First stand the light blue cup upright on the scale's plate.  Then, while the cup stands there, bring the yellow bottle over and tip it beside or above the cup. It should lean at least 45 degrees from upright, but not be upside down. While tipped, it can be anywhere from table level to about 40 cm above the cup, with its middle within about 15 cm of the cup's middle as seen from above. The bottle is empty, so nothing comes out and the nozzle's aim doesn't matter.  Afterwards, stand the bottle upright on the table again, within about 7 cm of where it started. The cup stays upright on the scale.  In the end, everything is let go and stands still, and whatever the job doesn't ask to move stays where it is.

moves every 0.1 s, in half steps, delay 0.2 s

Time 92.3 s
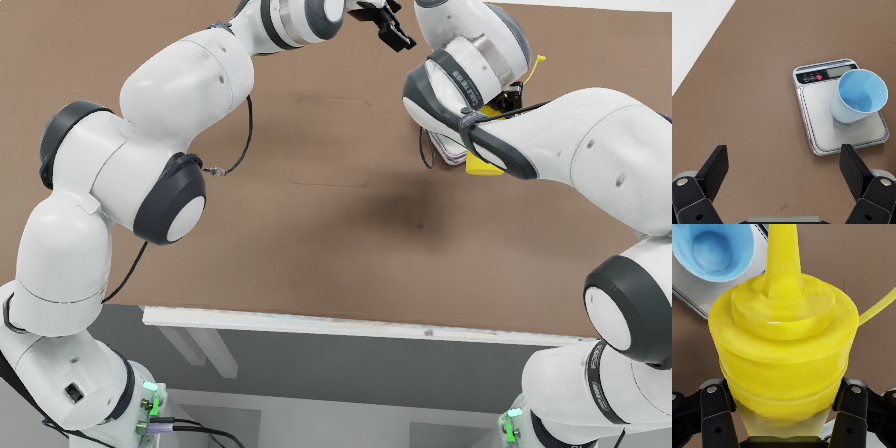C564 R573743416540592502589462474063e592652307 L538738465562577517526500403088e436676353

R529506430545516491490
R535504423549518489490
R537504423551522489490
R537504427551522487490
R539506431549524487490
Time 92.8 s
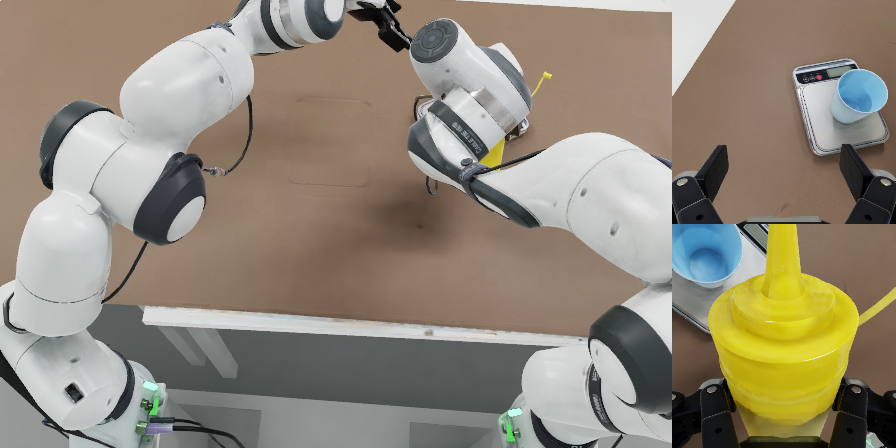C564 R573746410544588519585467458063e590652294 L538738465562577517526500403088e436676353

R540506437549524487490
R540504441549524485490
R540502445549522483490
R540502445549522481490
R541500447549522481490
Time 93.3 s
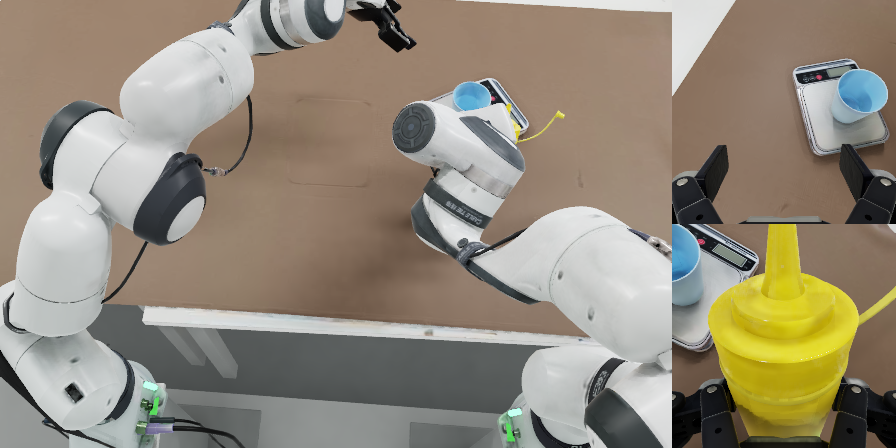C564 R576749400555576535574476437063e587655277 L538738465562577517526500403088e436676353

R543500451549524479490
R543498453549524479490
R545496453548524475490
R545492453546526473490
R545494453544528471490e452528473
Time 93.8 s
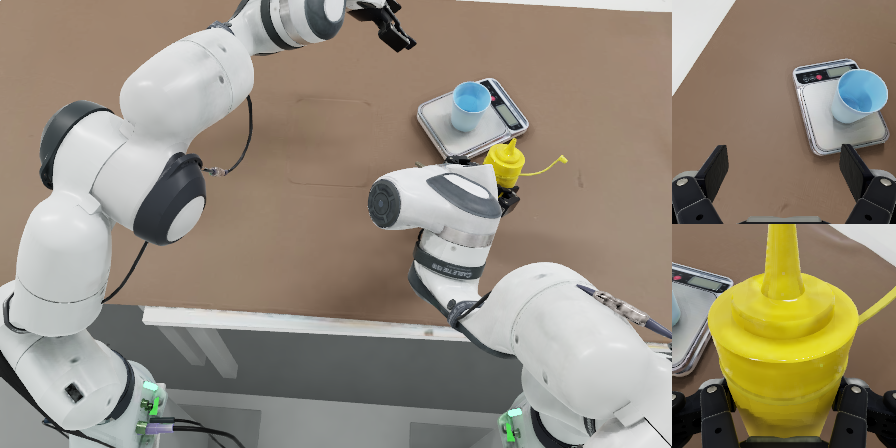C564 R578754391568558545562488422063e580660267 L538738465562577517526500403088e436676353

R545496453542530471490e447524492
R541508453529532480490
R535518458517532487490
R530526462508532495490
R520522471502526502490
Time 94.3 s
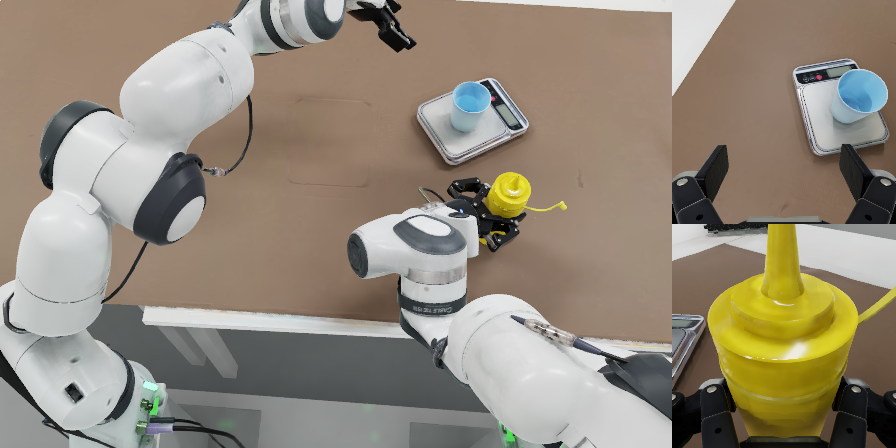C564 R583757382583535544548499412063e571663266 L538738465562577517526500403088e436676353

R510526477498522504490
R507526480498516504490
R507528478498514504490
R507524478498514504490
R507520480498512504490
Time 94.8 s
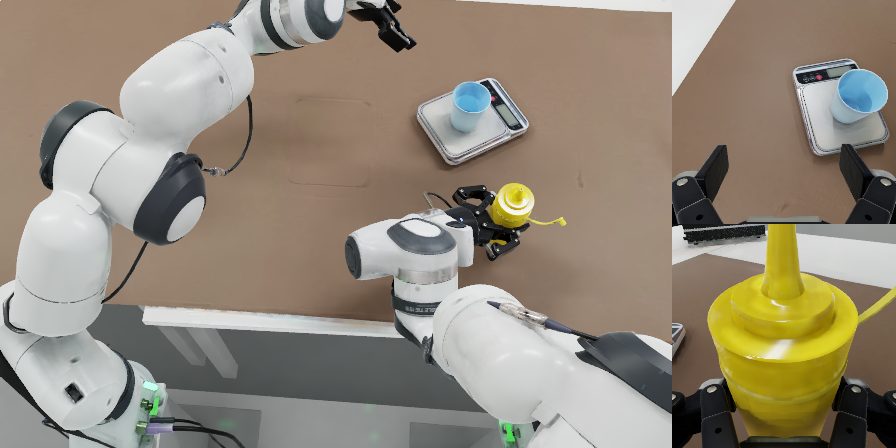C564 R586762380587531539540501408063e567663271 L538738465562577517526500403088e436676353

R507518483498512504490
R507520483498512504490
R507522485498512504490
R505518486498510504490
R505518486498510504490
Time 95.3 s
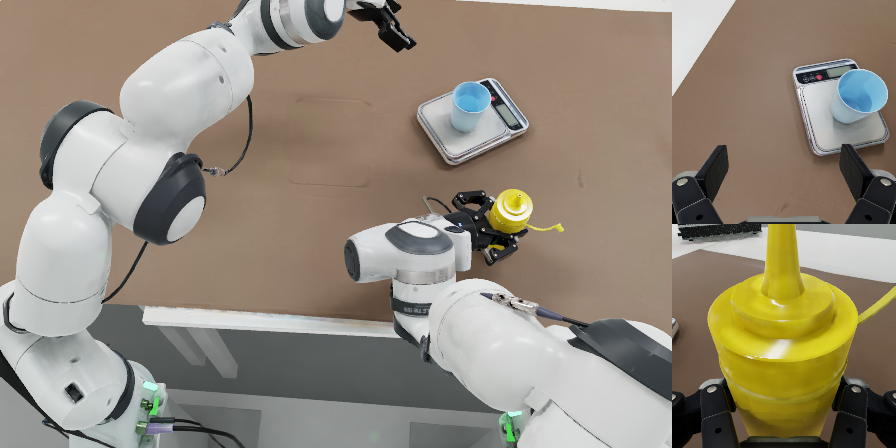C564 R586765379587531537539501408063e565663274 L538738465562577517526500403088e436676353

R505518484498510506490
R505518484498508506490
R505518484499508508490
R505518484499508508490
R505518484499508508490
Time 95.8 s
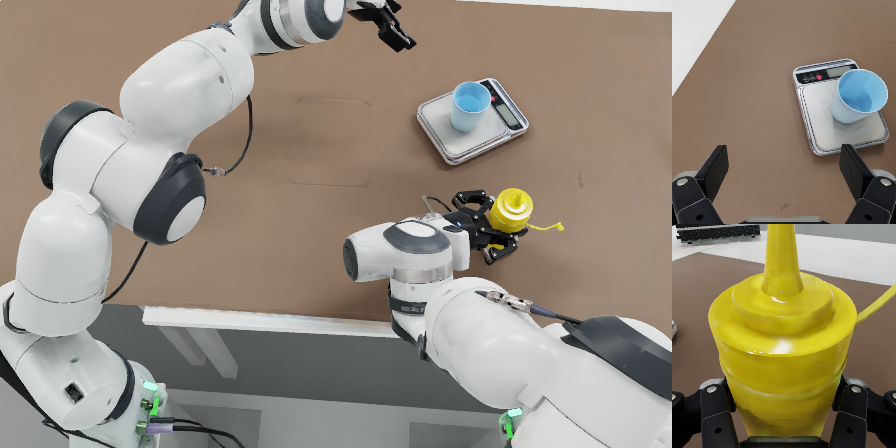C564 R586765379588530537538500408063e564663275 L538738465562577517526500403088e436676353

R503518486496508506490
R503518486496508506490
R503518486496506506490
R503518486496506506490
R503518486496506506490
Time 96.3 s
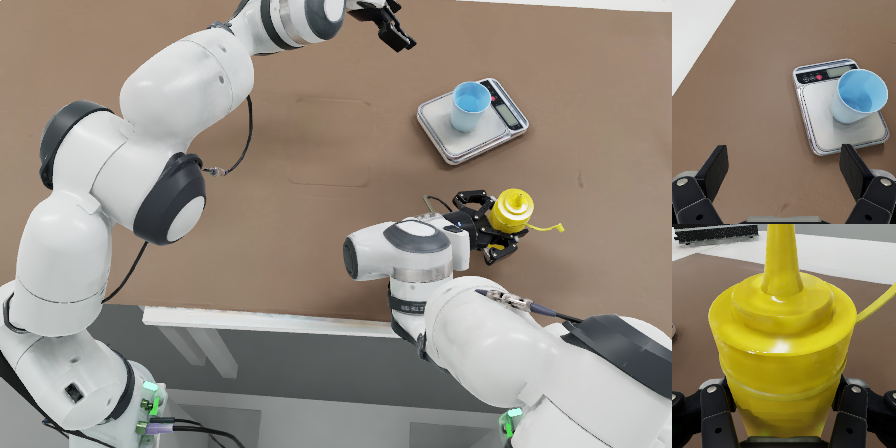C564 R587765379588530536537501407063e564663275 L538738465562577517526500403088e436676353

R503518486496506506490
R503518486496506506490
R503512490496506506490
R504508494496506506490
R504508494496506506525
R502508494496506506525
R502508494496506506525
R502506496496504506518
R492500495498504504506
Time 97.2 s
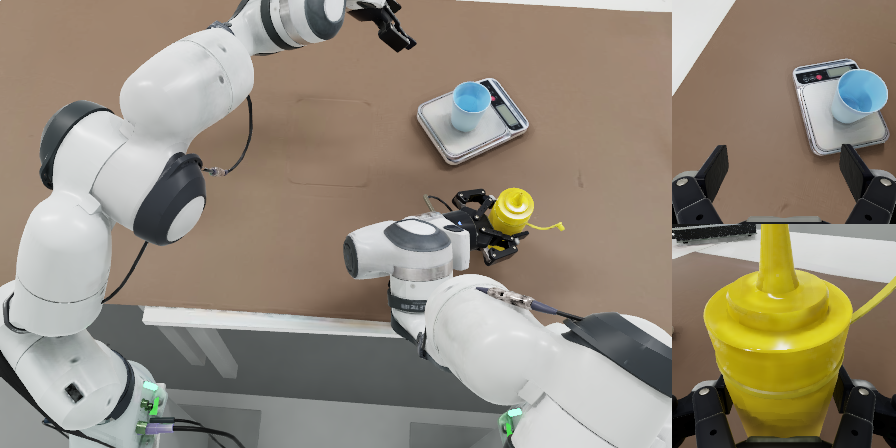C564 R587765379588531535536501407076e564663275 L538738465562577517526500403088e436676353

R481496491
R461490487
R446486478
R434478470
R434472470
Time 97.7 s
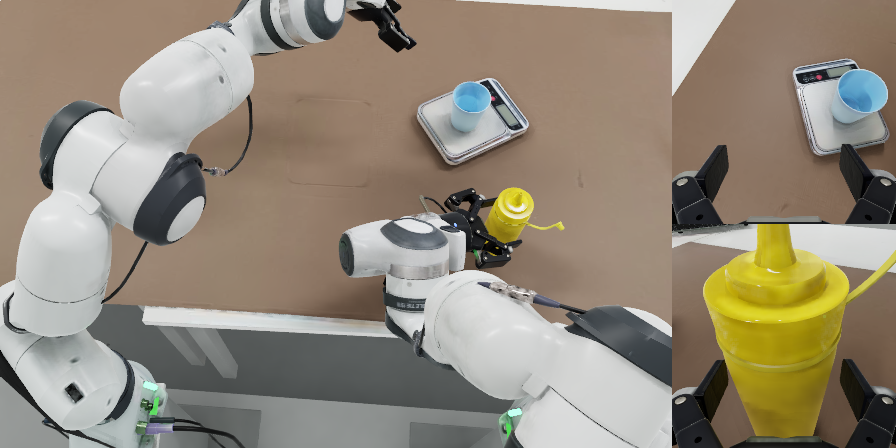C564 R583767378588535534535501406088e565662277 L538738465562577517526500403088e436676353

R452474477
R456464479
R458454477
R464444476
R470438478496500494500
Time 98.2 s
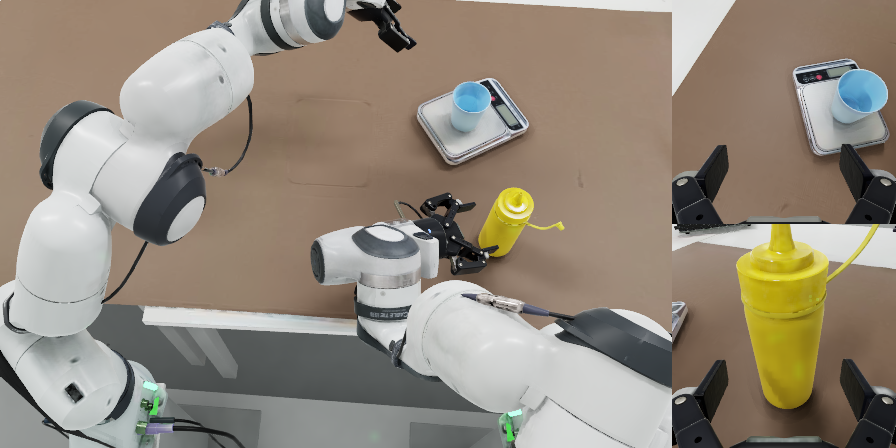C564 R572764374588534534535503406088e565663276 L538738465562577517526500403088e436676353

R485452483496500496500
R497466486
R503478490
R507484489496502494500
R507486489496502494500
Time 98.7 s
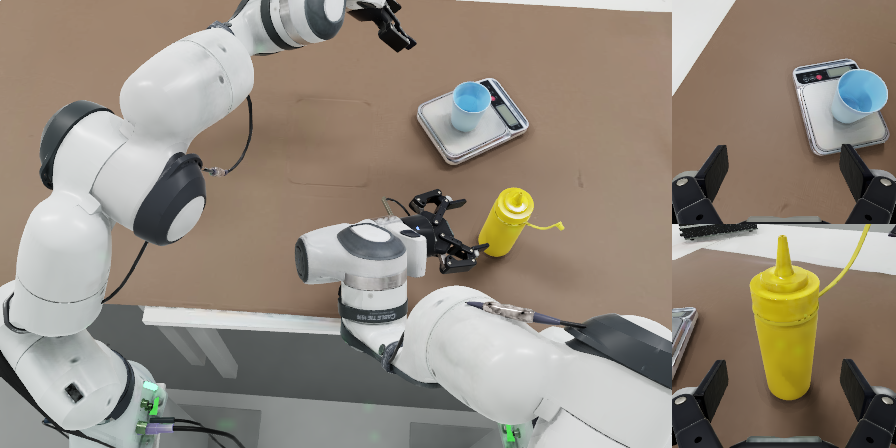C564 R567757373587534534535503406088e567662274 L538738465562577517526500403088e436676353

R505486490496500494500
R503486492
R502488494
R500492498
R502494500
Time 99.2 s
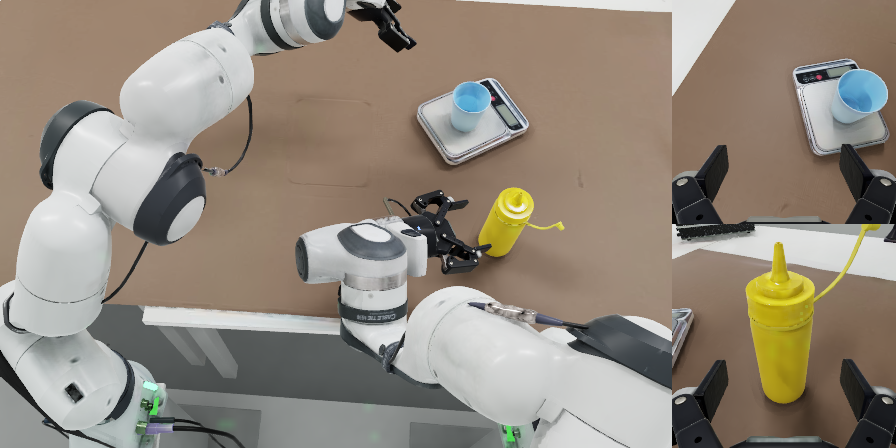C564 R568756372588534533535501406088e567662274 L538738465562577517526500403088e436676353

R502496502
R502496502
R502496502
hold
hold
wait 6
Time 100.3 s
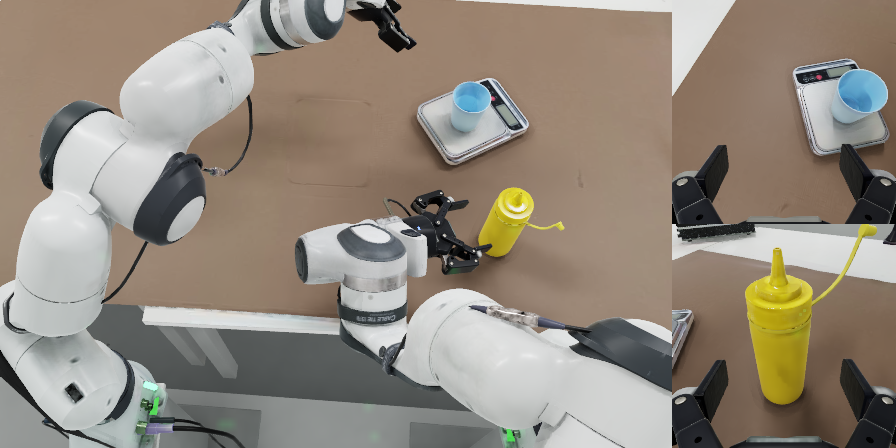C564 R568755371588533533535500406088e568662273 L538738465562577517526500403088e436676353

hold
hold
R500504500
R500504500
R500504500
R500504500
R500504500
R498504500
R498504500
R498504500
R498504500
R498504502
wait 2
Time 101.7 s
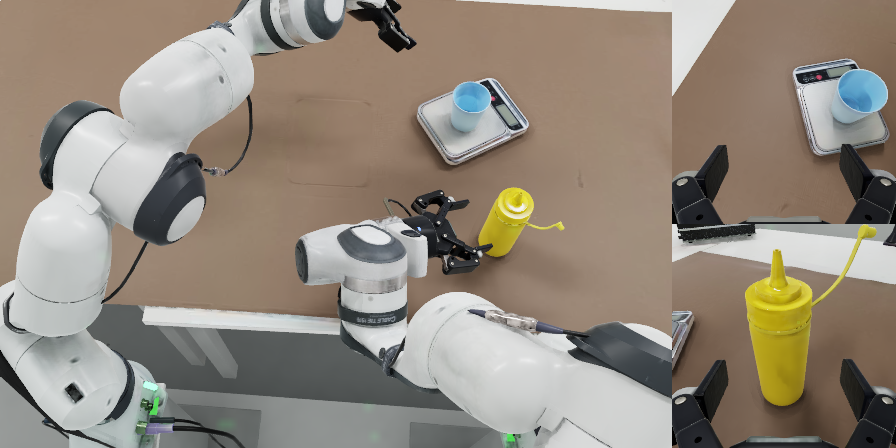C564 R568755371588533533535500406088e567663272 L538738465562577517526500403088e436676353

done
